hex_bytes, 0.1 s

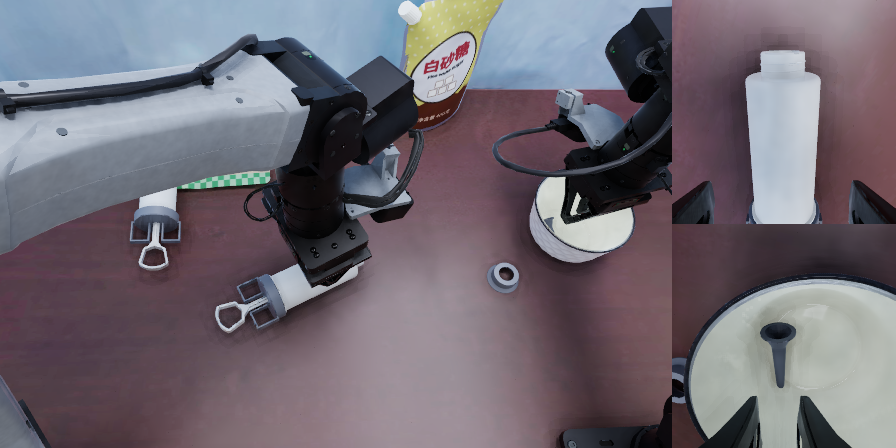R 304 511 311, -12 99 -2, 94 12 31, 21. L -6 503 248, 3 100 2, 49 0 -87, 64. Camera 584, 3 87 49, 100 -3 0

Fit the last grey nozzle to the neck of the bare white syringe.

7FE802823800800800CA1800800800800800800571
